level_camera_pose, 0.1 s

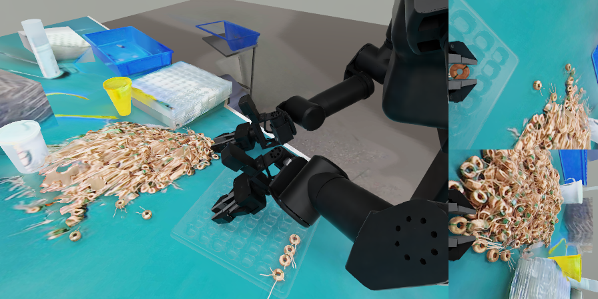R -21 571 737, -89 43 15, 17 0 99, 29. L -12 555 445, -71 70 -4, -6 0 100, 20. Camera 590, 0 63 78, 100 0 0
R495643434411543515517500599029 L497639361429570496494500600020

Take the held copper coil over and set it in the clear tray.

R495643434411543515517500599027 L497639361429570496494500600010
